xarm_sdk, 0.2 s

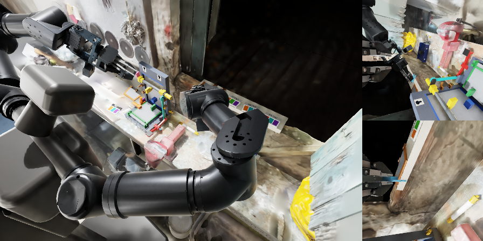R 563 -111 227, 70 42 -58, -61 77 -18, 10. L 351 77 369, 40 -74 -54, 88 47 0, 20. Camera 12 -461 824, 48 41 -77, 65 -76 0
right.set_servo_cartesian([562.5, -110.7, 226.9, -162.7, 52.2, -127.7])
right.set_gripper_position(76)
left.set_servo_cartesian([350.9, 76.8, 368.6, 179.9, 57.3, 118.2])
left.set_gripper_position(161)

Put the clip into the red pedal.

right.set_servo_cartesian([501.3, -36.5, 231.8, -167.4, 56.8, -130.1])
right.set_gripper_position(0)
left.set_servo_cartesian([350.9, 76.8, 368.4, 179.9, 57.3, 118.1])
left.set_gripper_position(164)
